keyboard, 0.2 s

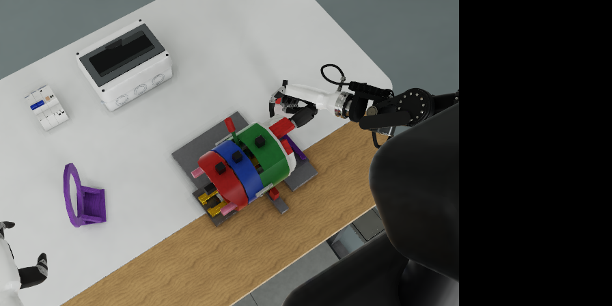R 100 1064 576, -82 20 -54, -58 -23 78, 10, tips -109 119 150, -122 157 165, -106 114 121, -122 112 104, -143 110 95. L -342 884 245, 31 60 74, -66 -42 62, 65, tips 47 98 186, 49 194 195, 52 125 145, 71 130 131, 93 133 126. Camera 1173, 0 91 42, 100 0 0

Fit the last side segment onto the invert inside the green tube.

R> a4 r1 s3 x10 L> z5
